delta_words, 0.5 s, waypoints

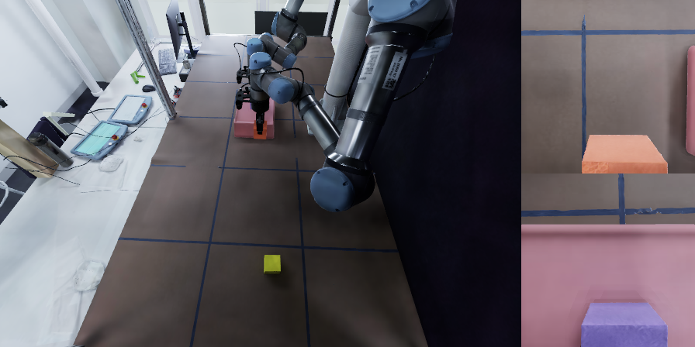R -28 777 1051, 0 100 0, 5 0 100, 55. L -2 685 728, 0 100 0, 5 0 100, 54. Camera 921, 0 82 57, 100 0 0

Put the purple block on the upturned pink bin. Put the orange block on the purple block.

R left 2 down 3 away 1 open 32 L up 1 away 1 tipaway 0 close 40
